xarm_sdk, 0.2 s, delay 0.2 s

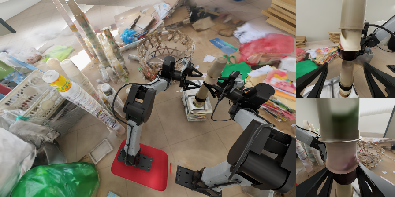R 445 -142 472, 49 87 0, 87 -49 0, 52. L 459 -87 457, -9 -100 -1, -99 9 8, 87. Camera 42 0 948, 44 26 -86, 29 -95 -14
right.set_servo_cartesian([445.2, -141.8, 472.0, -74.5, -89.7, -44.9])
right.set_gripper_position(448)
left.set_servo_cartesian([459.2, -86.6, 456.8, 96.1, -85.4, -11.0])
left.set_gripper_position(753)

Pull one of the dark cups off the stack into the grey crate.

right.set_servo_cartesian([445.2, -141.8, 471.9, -83.4, -89.6, -36.1])
right.set_gripper_position(420)
left.set_servo_cartesian([455.2, -80.2, 503.6, 96.8, -89.0, -12.7])
left.set_gripper_position(758)
